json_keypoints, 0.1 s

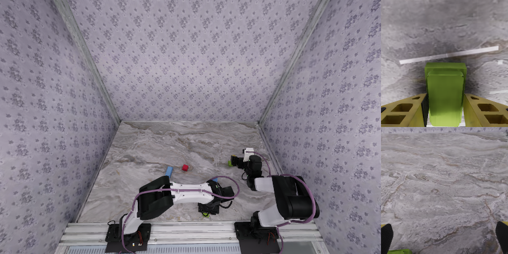R 377 -316 72, 90 -4 -44, -3 -100 2, 93. L 91 -71 15, -1 1 -100, -17 -99 -1, 31. Camera -119 37 875, 68 -3 -73, -2 -100 3
{"right": {"points": [269.6, -311.2, 124.4, 379.2, -259.1, 70.8, 375.5, -372.0, 72.6]}, "left": {"points": [91.8, -72.6, 135.1, 86.4, -95.8, 14.8, 94.8, -46.0, 15.4]}}

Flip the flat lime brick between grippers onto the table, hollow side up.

{"right": {"points": [269.2, -311.4, 135.1, 378.3, -258.4, 81.4, 375.4, -371.4, 83.1]}, "left": {"points": [93.2, -71.4, 147.7, 88.5, -91.3, 27.7, 95.4, -50.0, 27.8]}}
